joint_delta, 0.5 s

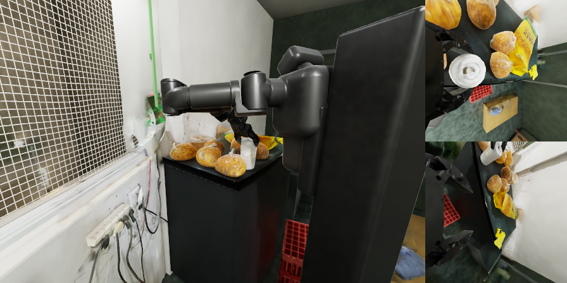R joints 25 -22 -74 -152 -6 72 88, 267 -442 255, 77 29 -57, 36 -93 1, 103. L joints 97 107 90 -147 101 39 32, 337 69 141, 43 -51 -74, -77 -64 0, 87. Camera -599 519 416, 94 -23 -25, -24 -97 0

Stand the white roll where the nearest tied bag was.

L509496498494493497499492
